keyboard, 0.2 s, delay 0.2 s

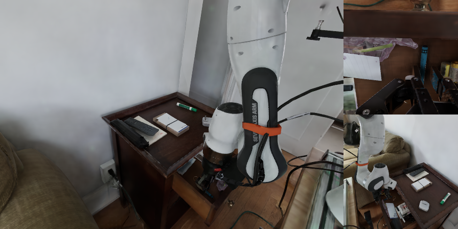R 173 539 387, -1 100 0, -72 -1 -69, 22. Camera 451, 4 52 86, 100 -9 0

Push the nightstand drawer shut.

> d17 r19 s18 k1 l1 x10
